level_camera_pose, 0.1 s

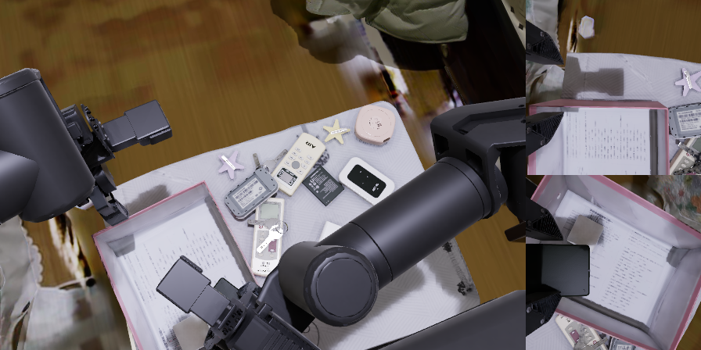R -44 763 29, -23 96 16, 59 1 81, 60. L -232 752 200, 0 100 -1, 46 -1 -89, 58. Camera 905, 0 95 30, 100 0 0
R489691257477596516559501581060 L442688300500600499546499411058

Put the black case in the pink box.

R483692254477596516557500582041 L442688300500600499546499411059
